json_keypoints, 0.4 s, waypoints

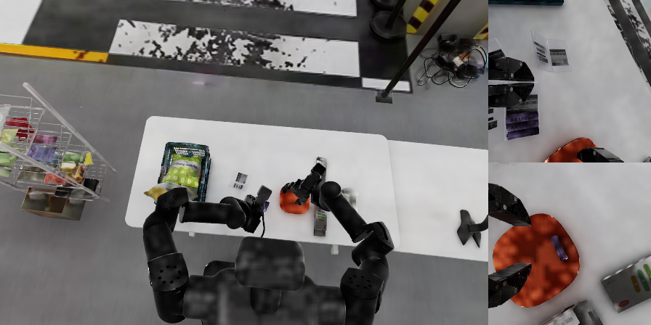R 443 -151 54, 3 17 -99, -58 -80 -15, 59. L 411 40 78, 57 3 -82, -33 -91 -26, 2. Camera 36 59 1457, 37 2 -93, 8 -100 1
{"right": {"points": [439.7, -170.9, 172.7, 466.1, -119.4, 60.5, 420.6, -182.4, 48.4]}, "left": {"points": [343.0, 36.7, 176.2, 407.8, 30.1, 74.9, 415.1, 50.1, 80.6]}}

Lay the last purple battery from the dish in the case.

{"right": {"points": [460.7, -176.3, 169.9, 480.8, -139.0, 50.7, 469.8, -218.5, 51.0]}, "left": {"points": [342.9, 36.6, 176.3, 408.2, 30.9, 75.3, 414.8, 49.1, 80.5]}}
